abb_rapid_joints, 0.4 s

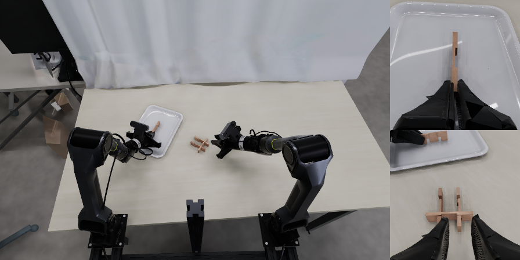R joints -7 104 -37 -65 -40 33, 336 -97 89, 45 69 -56, 83 -56 -2, 22. L joints -11 118 -36 22 -41 -12, 408 188 27, 74 -34 -58, -40 -92 3, 5. Camera -164 -11 928, 55 0 -84, -1 -100 -1
T_ROB_R: MoveAbsJ [-7.2,103.6,-37.1,-65.4,-39.6,32.7], vmax, fine, tool0;
T_ROB_R: g_MoveTo 21.6;
T_ROB_L: MoveAbsJ [-10.6,117.5,-36.5,21.8,-41.1,-11.7], vmax, fine, tool0;
T_ROB_L: g_MoveTo 5.0;

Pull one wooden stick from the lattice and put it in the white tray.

T_ROB_R: g_MoveTo 22.0;
T_ROB_L: MoveAbsJ [-10.8,118.0,-36.1,20.7,-41.7,-11.1], vmax, fine, tool0;
T_ROB_L: g_MoveTo 34.0;
